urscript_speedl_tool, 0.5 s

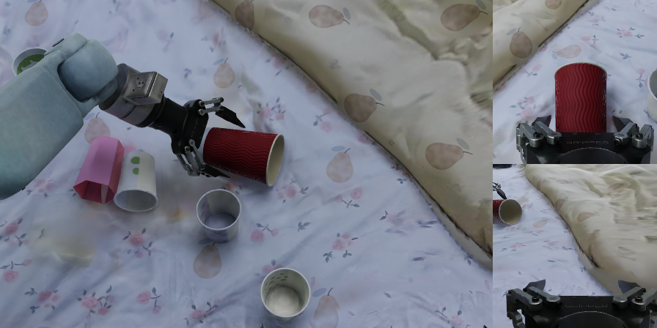R 366 799 176, -21 56 80, 96 -4 27, 104. L -18 879 466, 72 70 -6, -28 21 -94, 90. Camera 913, 0 89 45, 100 0 0

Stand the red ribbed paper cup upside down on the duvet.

speedl(in_tool([0.000, 0.000, 0.000, 0.00, 0.00, 0.00]), a=5) # right
rq_move(0) # right
speedl(in_tool([-0.002, -0.002, 0.013, 0.00, -0.02, 0.01]), a=5) # left
rq_move(57) # left
